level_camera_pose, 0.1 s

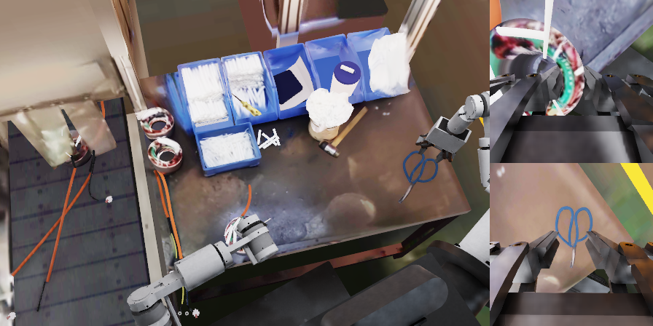R 585 1377 628, 5 100 8, 85 0 -52, 42. L 34 1468 367, 7 99 11, 83 0 -55, 26. Base. Camera 1506, 0 92 40, 100 0 0
R646844407505600508585500448042 L508867342507599511583500445026 B500500500

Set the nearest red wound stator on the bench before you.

R646844407505600508585500448044 L508867342508599511583499444000
